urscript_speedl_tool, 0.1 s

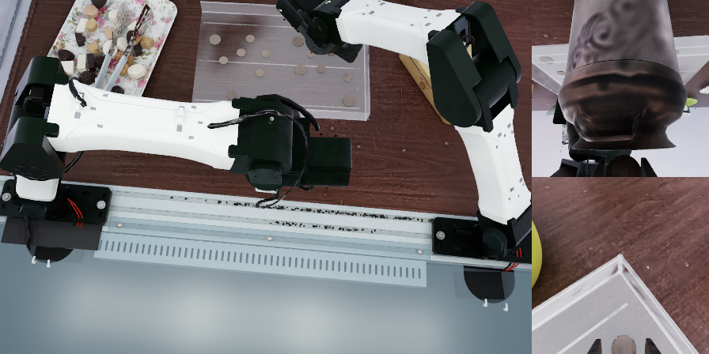R 187 788 559, 44 71 55, 79 -1 -61, 29. L 24 642 301, 7 71 70, -99 0 11, 24. Camera 817, 1 95 30, 100 -2 0

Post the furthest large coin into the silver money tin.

speedl(in_tool([-0.022, 0.001, 0.020, 0.00, 0.00, 0.00]), a=5) # right
rq_move(179) # right
speedl(in_tool([0.008, 0.000, 0.008, 0.00, 0.00, 0.00]), a=5) # left
rq_move(161) # left
